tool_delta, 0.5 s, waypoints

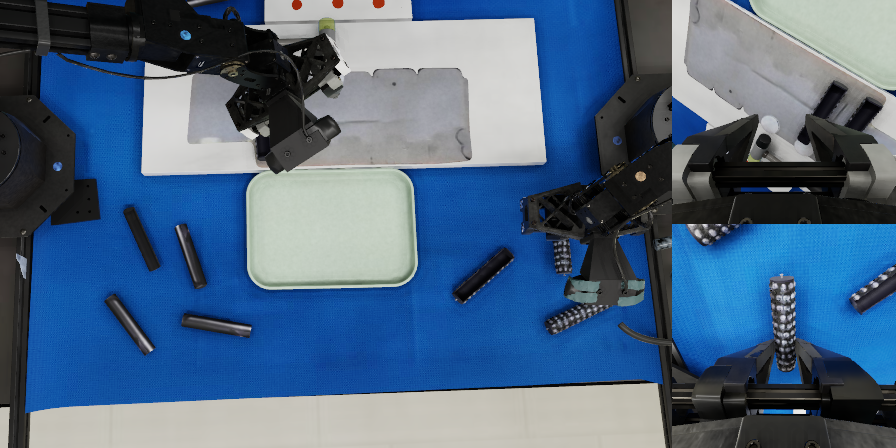R 309 897 166, -2 100 -2, -100 -2 1, 20. L -30 828 315, 39 92 5, -82 37 -44, 50. Camera 925, 0 98 19, 100 0 0

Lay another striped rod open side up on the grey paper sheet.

R515595406466528544488 L529486484544531450499
